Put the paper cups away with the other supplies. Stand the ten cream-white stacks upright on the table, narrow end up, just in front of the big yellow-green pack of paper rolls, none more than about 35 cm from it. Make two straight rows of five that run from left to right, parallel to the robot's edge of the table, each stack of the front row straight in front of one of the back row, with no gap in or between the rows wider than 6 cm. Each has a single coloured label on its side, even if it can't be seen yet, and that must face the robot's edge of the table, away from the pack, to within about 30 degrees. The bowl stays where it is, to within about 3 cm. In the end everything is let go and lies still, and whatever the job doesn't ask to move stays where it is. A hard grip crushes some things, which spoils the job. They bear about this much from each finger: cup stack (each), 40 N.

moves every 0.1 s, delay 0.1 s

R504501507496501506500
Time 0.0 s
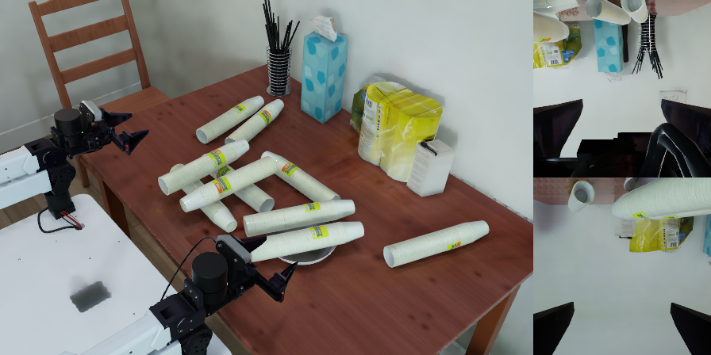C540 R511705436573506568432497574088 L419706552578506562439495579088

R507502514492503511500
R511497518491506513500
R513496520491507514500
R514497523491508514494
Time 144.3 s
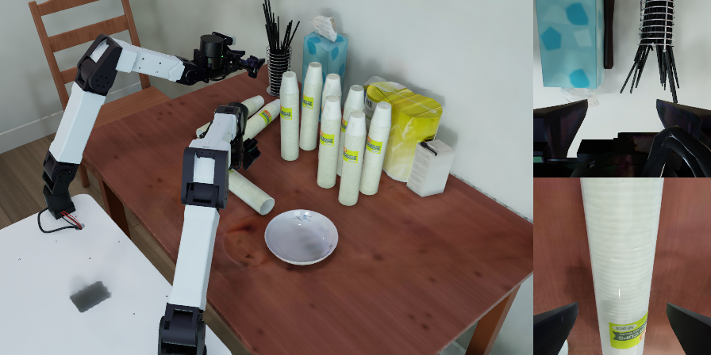C540 R481740535498596529426518435080 L494690615566516574425503566077

R502509503
R502507503
R502509502
R502511502
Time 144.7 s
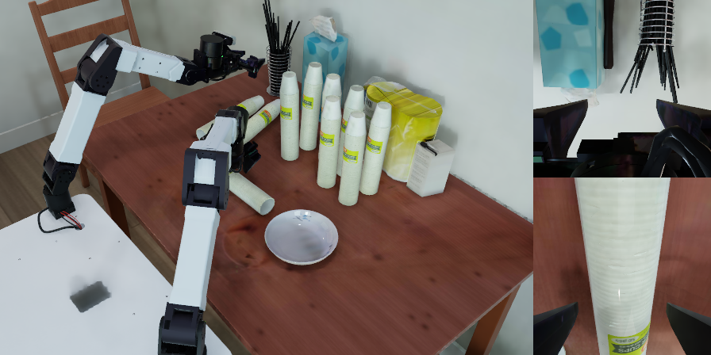C540 R481743536498596530426519435080 L494690615566516574425503566077

R502511502
R502508502499500500460
R502505501499500500460
R502503499499500500462
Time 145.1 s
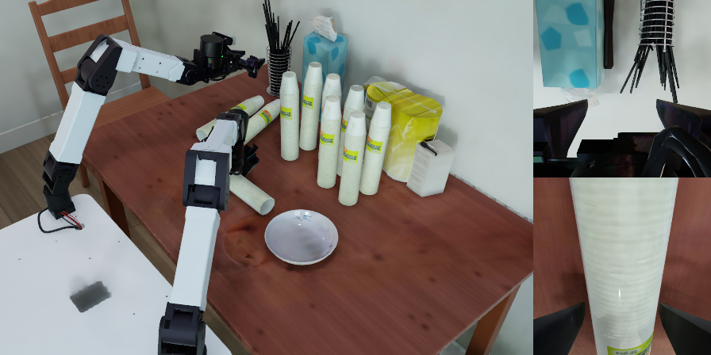C540 R481745536498596529426518435050 L494690615566516574425503566077

R502502499500500500479
R502502499500500500482
R502502499500500500483
R501502499500500500483
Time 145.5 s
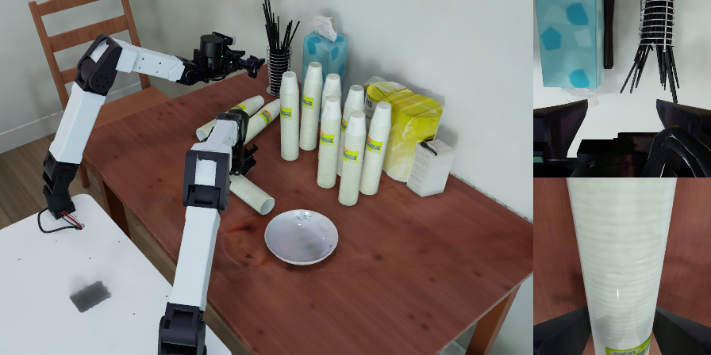C540 R481745536498596529426518435047 L494690615566516574425503566077

R501502499
R501502499
R501502499
hold
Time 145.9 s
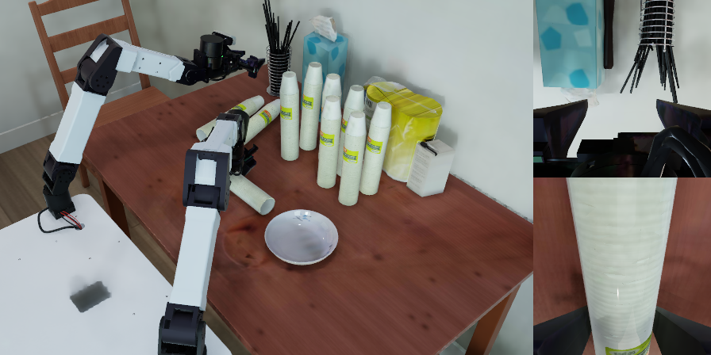C540 R481745536498595530426519435047 L494690615566516574425503566077

R501491500
R501481500
R506467503504503502490
R508458508509506504490
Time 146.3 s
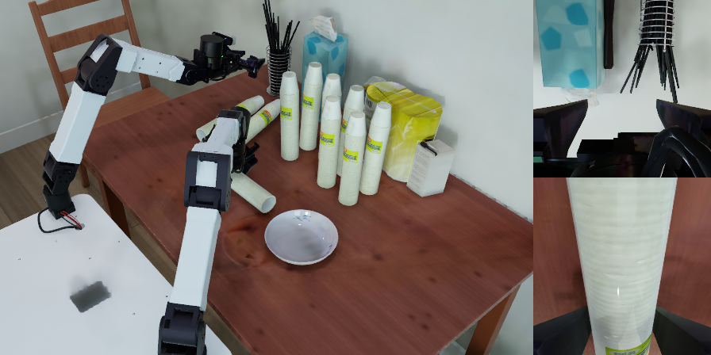C540 R483739536497595530425518437047 L494690615566516574425503566077

R506469507508504503490
R502481506505502502490
R497492504503500501490
R495495503
